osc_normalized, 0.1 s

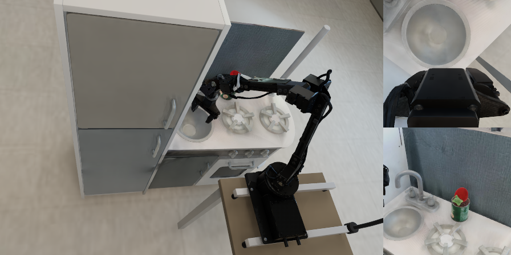R 259 170 144, -4 -2 -100, -74 -67 4, 52. Camera -205 501 898, 45 -32 -83, -15 -95 28

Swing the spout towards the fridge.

[0.000, 0.000, 0.000, 0.000, 0.000, 0.000, -1.00]
